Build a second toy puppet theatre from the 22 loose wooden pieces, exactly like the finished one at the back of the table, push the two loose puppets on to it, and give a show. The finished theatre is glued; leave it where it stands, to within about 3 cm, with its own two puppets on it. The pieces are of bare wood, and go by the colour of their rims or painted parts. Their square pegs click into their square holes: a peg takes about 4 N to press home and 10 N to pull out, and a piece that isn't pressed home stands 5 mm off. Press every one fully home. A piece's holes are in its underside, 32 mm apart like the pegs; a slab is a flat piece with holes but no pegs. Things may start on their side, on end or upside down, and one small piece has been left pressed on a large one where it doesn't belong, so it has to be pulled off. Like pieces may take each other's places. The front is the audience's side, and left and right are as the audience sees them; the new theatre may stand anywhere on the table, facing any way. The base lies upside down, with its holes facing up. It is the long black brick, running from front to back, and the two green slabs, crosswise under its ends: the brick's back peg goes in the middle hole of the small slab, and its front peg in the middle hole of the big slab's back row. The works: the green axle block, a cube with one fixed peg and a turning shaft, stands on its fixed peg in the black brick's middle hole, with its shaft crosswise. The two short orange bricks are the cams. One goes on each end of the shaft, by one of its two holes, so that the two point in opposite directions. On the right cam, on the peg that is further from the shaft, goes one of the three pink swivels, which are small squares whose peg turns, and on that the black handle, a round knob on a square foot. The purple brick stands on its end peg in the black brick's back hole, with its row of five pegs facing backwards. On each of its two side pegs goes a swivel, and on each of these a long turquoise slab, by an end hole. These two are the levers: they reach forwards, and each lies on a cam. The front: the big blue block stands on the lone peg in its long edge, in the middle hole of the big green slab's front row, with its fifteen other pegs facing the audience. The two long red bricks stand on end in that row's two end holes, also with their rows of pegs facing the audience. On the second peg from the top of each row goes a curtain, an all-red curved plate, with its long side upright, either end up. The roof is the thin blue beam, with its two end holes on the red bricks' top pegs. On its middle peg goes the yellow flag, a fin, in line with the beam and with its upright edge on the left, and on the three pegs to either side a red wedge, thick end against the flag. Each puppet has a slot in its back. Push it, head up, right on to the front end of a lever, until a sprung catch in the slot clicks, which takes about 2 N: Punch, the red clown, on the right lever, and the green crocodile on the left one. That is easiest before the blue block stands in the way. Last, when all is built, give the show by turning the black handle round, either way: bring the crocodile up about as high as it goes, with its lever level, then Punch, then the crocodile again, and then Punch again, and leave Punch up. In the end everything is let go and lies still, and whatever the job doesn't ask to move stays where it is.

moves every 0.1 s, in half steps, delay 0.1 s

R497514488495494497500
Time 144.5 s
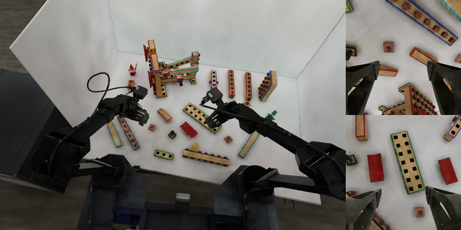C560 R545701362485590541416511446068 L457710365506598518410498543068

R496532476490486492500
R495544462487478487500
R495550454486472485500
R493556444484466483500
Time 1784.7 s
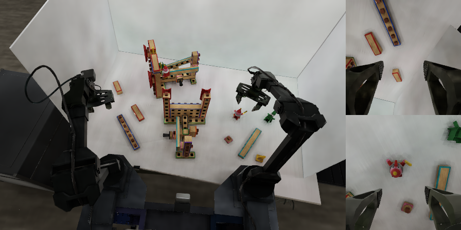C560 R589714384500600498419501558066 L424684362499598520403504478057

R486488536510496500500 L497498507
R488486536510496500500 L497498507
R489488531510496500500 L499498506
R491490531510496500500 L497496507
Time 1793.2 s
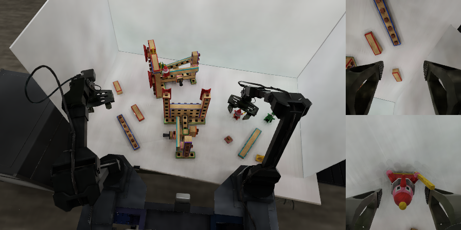C560 R586739386499600499417500556060 L424684362499598520403504478057

R489484525508494500460 L499498504
R489486523508494500466 L499498506
R491484525508494500467 L499498504
R491484525508496500467 L499498504
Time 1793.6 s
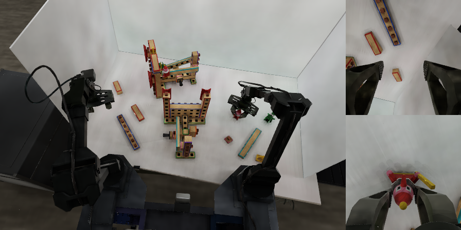C560 R586739386499600499417500556033 L424684362499598520403504478057

R491486523508494500490
R489484525508494500490 L499498506
R489484525508494500490 L499498506
R489484525508496500490 L501498504
R489482525508494500490 L499496504
R491486525508494500490 L499496504
R489484525508494500490 L499498504
R489484525508496500490 L499496504
R491484525508494500490 L499496504
R489486523508494500490 L499496504
R489486523508494500490 L499496504
R491484525508496500490 L499498504
R489484525508494500490 L499496504
R489484525508494500490 L499496504
R489482525508494500490 L499496504
R489484523508496500490
R489482525508494500490 L499496504
R491484525508494500490 L499496504
R490484527508494500490 L499496504
R491484525508496500490 L499498504
R491486525508494500490 L499496504
R491484525508496500490 L499496504
R489484525508494500490 L499498502
R491484525508494500490 L499496504
R489484525508494500490 L499496502
R489484525508494500490 L499496504
R491472525508496500490 L504504501497502497500
R490460529510494500490 L513510501495504495500
R491448533513494501490 L516514500492506494500
R491444539515494501490 L515514501492506494500
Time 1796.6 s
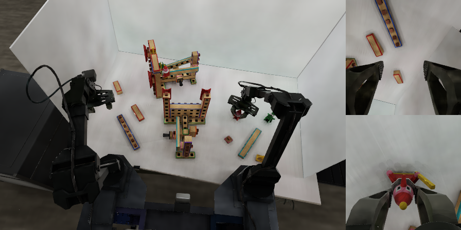C560 R585738385499600497417500556033 L425685362501598518403505478057

R491442539515496501490 L518516498492508492500
R493438541514494499490 L520516497492510492500
R493434541515494501490 L523518495492510492500
R492434543515494501490 L525520494492510492500
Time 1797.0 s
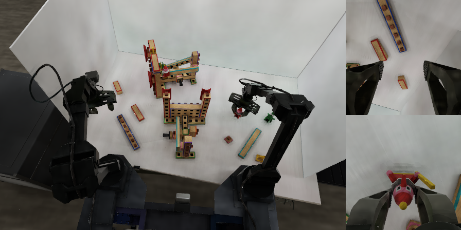C560 R585734385498600498417500556033 L427687362506599514402509481057

R493436541515496501490 L523520495492510492500
R493434541514496499490 L523520493490510492500
R495442538514496499490 L519516494492508494500
R495440540515496501490 L521514493492508494500
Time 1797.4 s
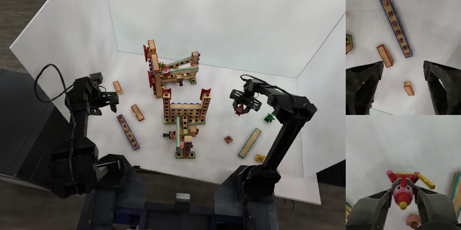C560 R585728386498600498417500556033 L430690362511599509402512485057

R493438539515494501490 L521516491492508492500
R493434539515494501490 L522516491492508492500
R495434538514494499490 L521516491492508492500
R493432539515496501490 L521516491492508492500
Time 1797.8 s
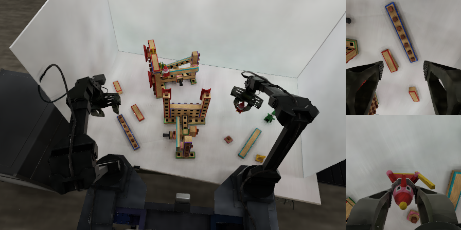C560 R585723387498600498417500556033 L433692361515599505402516488057

R494432536515496501490 L520516489492508492500
R495430538515496501490 L522518489491508490500
R496436536514494499490 L521514491492508492500
R492434537514496499490 L521514491492508492500
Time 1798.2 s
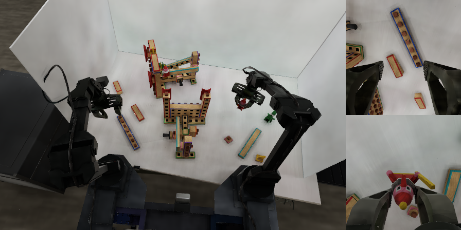C560 R585717388498600498417500556033 L436695360520598501403520490057

R491434533515496501490 L521514491492508492500
R491432533515494501490 L522514491492508492500
R489430533515494501490 L522514489491508490500
R491428533514494499490 L522512489493508489500
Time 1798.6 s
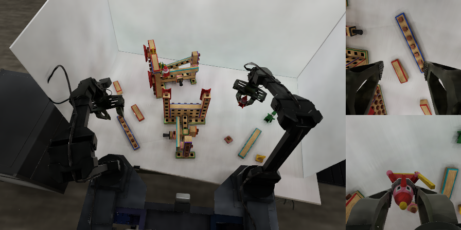C560 R585712388498600498417500556033 L438697359525597496403524493057

R491430531514496499490 L522512489493508489500
R488428529514494499490 L522512489494508491500
R488434527515494501490 L520512489492506492500
R483434531516494500490 L522512489492506492500
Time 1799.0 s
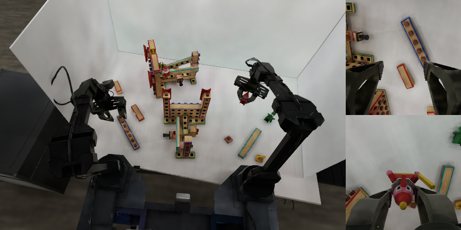C560 R585706389498600498417500556033 L441698358530595492405529495057

R479434532516494498490 L524512488493508489500
R473432533516492498490 L524512486491508490500
R470434532514490499490 L524512486491508490500
R470434532514492499490 L522512487493508489500
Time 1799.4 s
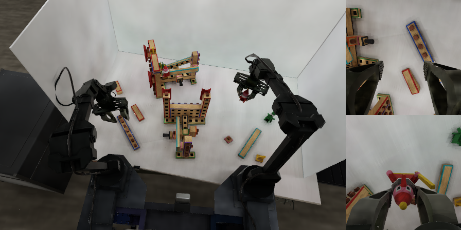C560 R583701390499600498416500555033 L444700357534593488406534496057

R473432533516492500490 L524510488493508489500
R472434529516492500490 L524510488493506489500
R476438528516494500490 L520508489494506491500
R469442528514492499490 L520508487493506489500
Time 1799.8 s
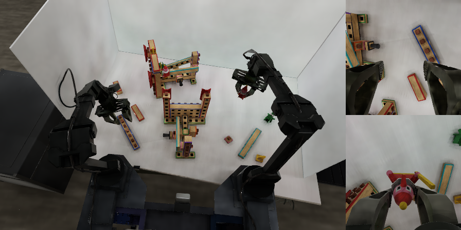C560 R580696391499600499416500554033 L447702356539591484408539498057

R466442529514492499490 L522508487493506489500
R462442529516492500490 L524508486493506489500
R461444528516490500490 L523508484493508489500
R461442528516492500490 L525508486493508487500
